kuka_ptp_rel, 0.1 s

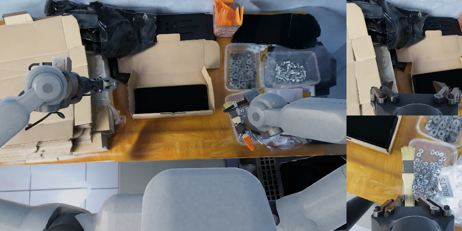R joints 80 48 -140 132 145 -26 27, 285 -234 102, 2 3 -100, 37 -93 -2, 18. L joints 130 16 -97 -122 -148 40 -49, 424 202 220, 35 -29 -89, -13 -96 26, 88. Camera 91 1 1241, 21 0 -98, -2 -100 0

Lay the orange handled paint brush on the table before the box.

R: PTP_REL {A1 -0.95, A2 1.83, A3 1.04, A4 0.48, A5 -0.72, A6 1.65, A7 -1.17}
R: GRIP(0.0)
L: GRIP(89.4)
